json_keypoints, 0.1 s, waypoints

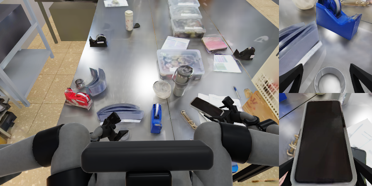R 405 -416 112, 58 51 -63, 70 -71 6, 83. L 340 87 91, 50 -73 -46, -83 -56 -2, 70. Camera -82 19 851, 65 -2 -76, -1 -100 2
{"right": {"points": [335.4, -477.8, 188.2, 369.1, -379.4, 109.4, 440.6, -452.7, 115.2]}, "left": {"points": [279.6, 174.6, 145.8, 302.5, 61.6, 89.8, 377.6, 112.0, 91.7]}}

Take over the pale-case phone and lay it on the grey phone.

{"right": {"points": [334.5, -486.8, 182.7, 378.5, -403.3, 102.7, 422.2, -445.1, 106.0]}, "left": {"points": [277.1, 176.2, 142.6, 298.7, 63.2, 85.5, 374.8, 113.7, 87.5]}}
